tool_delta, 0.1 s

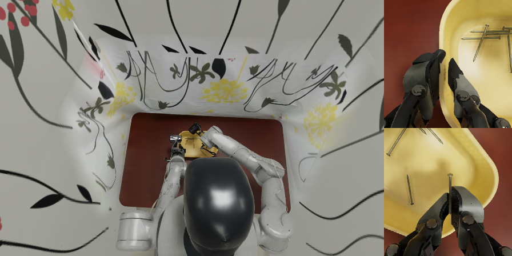R 103 1251 405, -2 97 26, 69 -17 70, 2. L -72 1282 380, -2 68 74, 100 3 0, 3. Camera 1332, 1 93 36, 100 -1 0

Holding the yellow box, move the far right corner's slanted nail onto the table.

R462519486503500500498 L500500500500500500497
